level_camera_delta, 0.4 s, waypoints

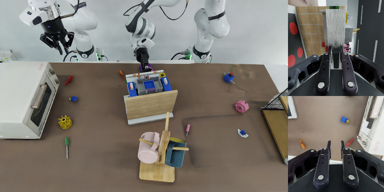R -341 538 621, 0 100 0, -99 0 -14, 22. L 33 711 662, 20 0 -98, -1 -100 -1, 20. Camera 884, 2 81 58, 100 -2 0

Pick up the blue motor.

R500500500500500500501 L494492553501494500499
